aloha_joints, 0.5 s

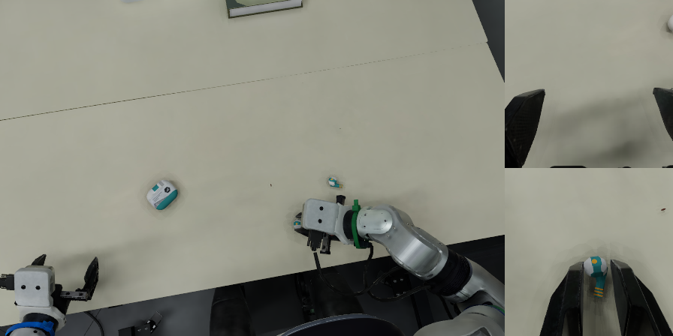R joints -12 -42 26 -37 13 52 39, 211 -51 22, 25 66 -71, 93 -36 -1, 17. L joints 21 47 37 -6 -28 27 -46, 228 355 68, 80 -18 -58, -27 -96 -7, 81. Camera 132 39 763, 26 -3 -96, -21 -98 -2
[0.365, 0.820, 0.643, -0.105, -0.484, 0.470, -0.802, 1.00, -0.213, -0.742, 0.449, -0.643, 0.227, 0.907, 0.685, 0.21]

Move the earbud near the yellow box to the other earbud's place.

[0.365, 0.820, 0.643, -0.105, -0.484, 0.470, -0.802, 1.00, -0.193, -0.727, 0.483, -0.601, 0.203, 0.853, 0.672, 0.00]
